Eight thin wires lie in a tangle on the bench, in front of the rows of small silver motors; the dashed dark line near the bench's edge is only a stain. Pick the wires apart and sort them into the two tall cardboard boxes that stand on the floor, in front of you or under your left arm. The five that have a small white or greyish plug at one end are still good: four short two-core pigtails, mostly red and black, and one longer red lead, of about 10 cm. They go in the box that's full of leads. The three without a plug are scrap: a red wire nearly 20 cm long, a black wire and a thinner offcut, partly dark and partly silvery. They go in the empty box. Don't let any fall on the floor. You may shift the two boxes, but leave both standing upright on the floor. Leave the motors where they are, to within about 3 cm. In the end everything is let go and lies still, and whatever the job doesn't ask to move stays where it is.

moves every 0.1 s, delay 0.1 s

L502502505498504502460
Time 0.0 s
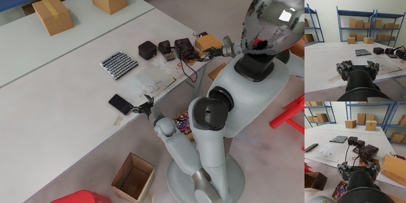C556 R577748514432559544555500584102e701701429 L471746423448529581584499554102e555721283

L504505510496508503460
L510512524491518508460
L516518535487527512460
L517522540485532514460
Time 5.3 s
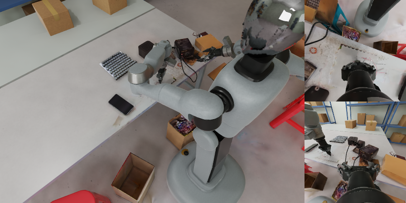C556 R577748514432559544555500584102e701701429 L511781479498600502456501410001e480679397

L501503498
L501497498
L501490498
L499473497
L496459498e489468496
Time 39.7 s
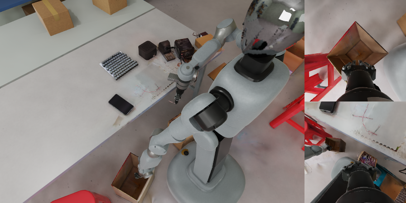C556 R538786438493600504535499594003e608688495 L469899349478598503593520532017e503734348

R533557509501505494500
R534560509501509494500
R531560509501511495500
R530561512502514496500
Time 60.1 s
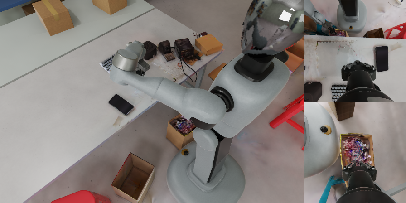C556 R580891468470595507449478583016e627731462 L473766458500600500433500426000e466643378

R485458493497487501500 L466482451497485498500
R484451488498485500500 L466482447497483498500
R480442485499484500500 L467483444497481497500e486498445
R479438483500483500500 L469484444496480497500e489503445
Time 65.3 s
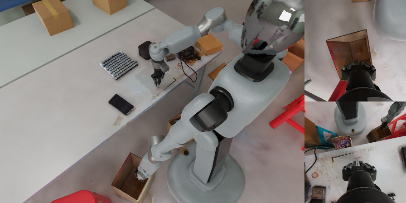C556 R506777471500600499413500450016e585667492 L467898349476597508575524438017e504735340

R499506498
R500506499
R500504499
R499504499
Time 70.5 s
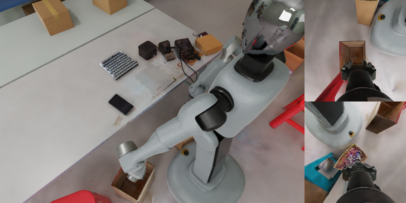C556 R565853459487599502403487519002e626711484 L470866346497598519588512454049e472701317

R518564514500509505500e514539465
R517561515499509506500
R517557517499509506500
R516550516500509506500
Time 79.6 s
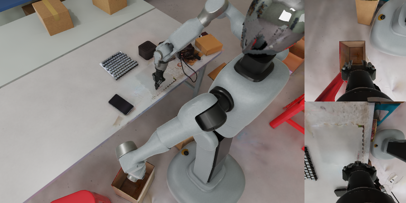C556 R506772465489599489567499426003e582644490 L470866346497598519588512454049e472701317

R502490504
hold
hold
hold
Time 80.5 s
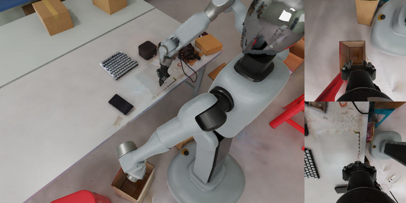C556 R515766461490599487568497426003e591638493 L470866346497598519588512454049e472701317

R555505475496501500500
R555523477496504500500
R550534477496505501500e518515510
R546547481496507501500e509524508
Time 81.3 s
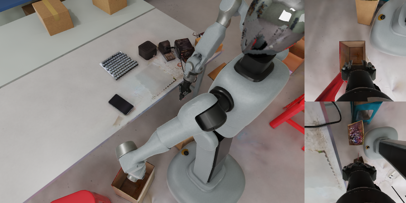C556 R547795449483597485554497416003e604653499 L470866346497598519588512454049e472701317

R526561501501510500500
R521562505502510500500
R520563508502511500500
R517563510502511500500
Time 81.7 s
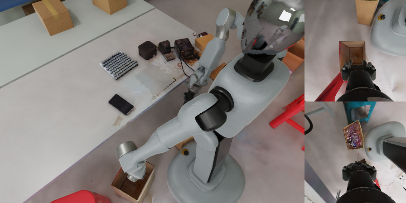C556 R556819450480597490541499409003e605674498 L470866346497598519588512454049e472701317

R517564511502511500500
R515564513502511501500
R514563514502511501500e511551482
R513563516502511500500e511550479
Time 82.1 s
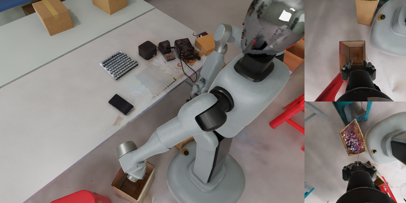C556 R561844455477597495527502404003e608694492 L470866346497598519588512454049e472701317

R511563516501512501500
R510561517500511501500
R512560518500510500500
R510554519501510501500
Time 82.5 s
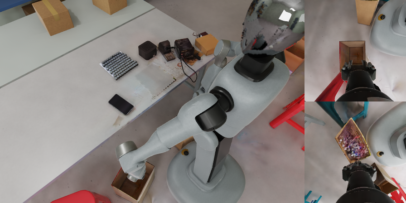C556 R565868460476597498512501401003e610712482 L470866346497598519588512454049e472701317

R510550518501509501500
R510545516502507500500
R508540516503507500500
R505532512503506501500
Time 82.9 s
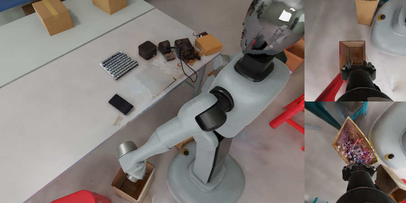C556 R569886465475597502501502400003e611726468 L470866346497598519588512454049e472701317

R506526511504505500500
R505516508503503500500
R502508505
R501503504501501500515
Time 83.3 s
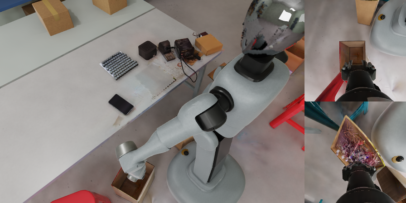C556 R570894468475597506497505400003e610733456 L470866346497598519588512454049e472701317

R500502501501501500515
R500501499500501500510e505502497
Re505502498
R502500501
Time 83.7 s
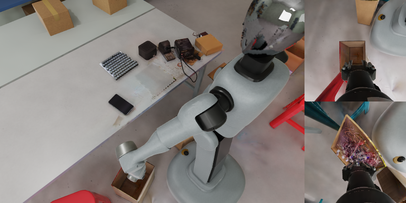C556 R570894468474596507497506400016e611734455 L470866346497598519588512454049e472701317

R502501500
hold
hold
hold
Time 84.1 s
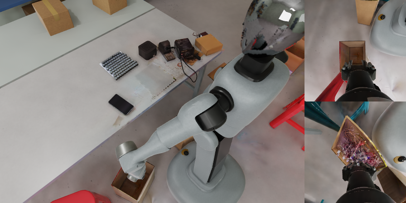C556 R570894469475597507496506400016e611734455 L470866346497598519588512454049e472701317

hold
hold
hold
hold
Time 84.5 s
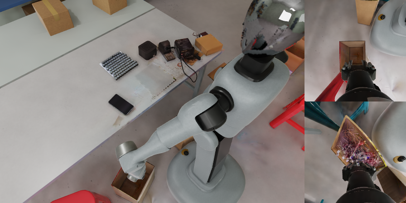C556 R570894468475596507496506400016e611734455 L470866346497598519588512454049e472701317

hold
hold
hold
hold
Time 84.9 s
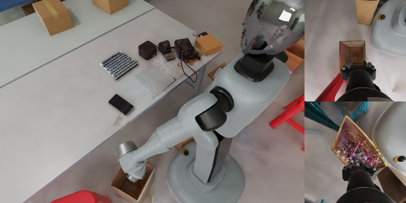C556 R570894468475597507496506400016e611734455 L470866346497598519588512454049e472701317

hold
hold
R501498500500500500534
R502496501499500500534
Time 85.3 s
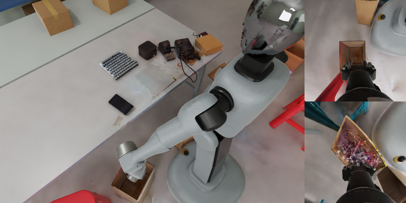C556 R571894468475597506496506400026e612733457 L470866346497598519588512454049e472701317

R504487504496501501524
R505479507494501502507
R505470505493501502500
R503465500492502503500
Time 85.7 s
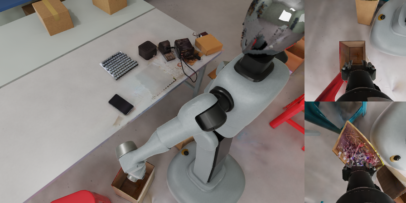C556 R574887469474596500495498400049e617727467 L470866346497598519588512454049e472701317

R499458495491502504500
R498454493491503504500
R494454490492503505500
R494456489493502505500
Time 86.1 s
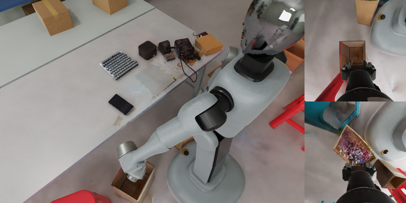C556 R574870467469594490492486401049e625715481 L470866346497598519588512454049e472701317

R494469492495501504500
R494481496497501502500e513489507
R497492497e508497502
R498497499
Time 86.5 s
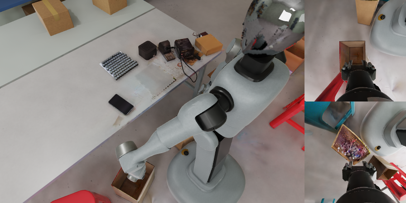C556 R572862465465593486491481402049e630708487 L470866346497598519588512454049e472701317

hold
hold
hold
hold
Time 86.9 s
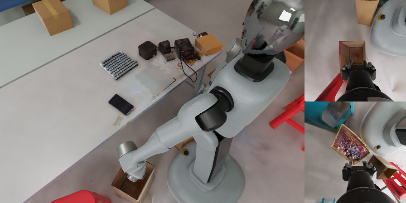C556 R572861465465593485491481402049e630708487 L470866346497598519588512454049e472701317

hold
hold
hold
hold
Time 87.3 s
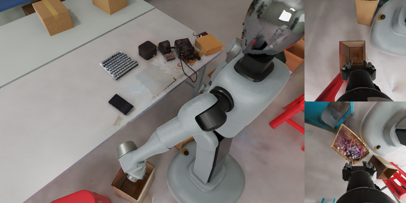C556 R572861465465593485491481402049e630708487 L470866346497598519588512454049e472701317

hold
hold
hold
hold
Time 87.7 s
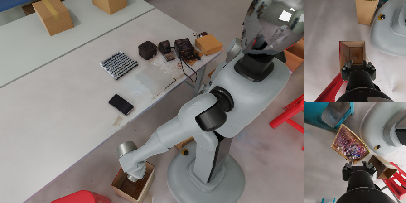C556 R572861465465593485491481402049e630708487 L470866346497598519588512454049e472701317

done
